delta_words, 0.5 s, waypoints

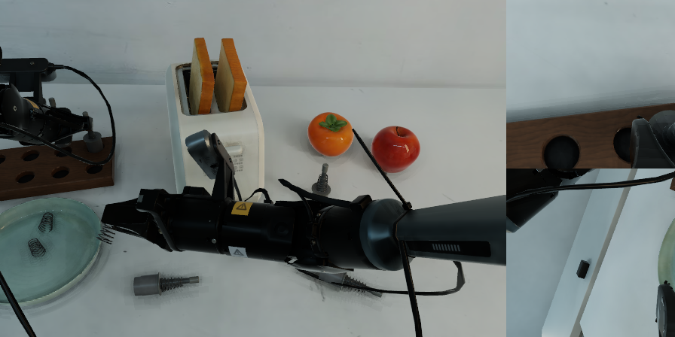R -141 362 310, -96 16 23, 24 90 37, 14. L -310 431 551, -6 69 72, 100 0 9, 26. Camera 507, 1 68 73, 100 -2 0

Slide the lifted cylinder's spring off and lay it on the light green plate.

R down 1 near 1 tipaway 0 close 4 L left 7 down 12 away 3 tipnear 1 ccw 1 close 26
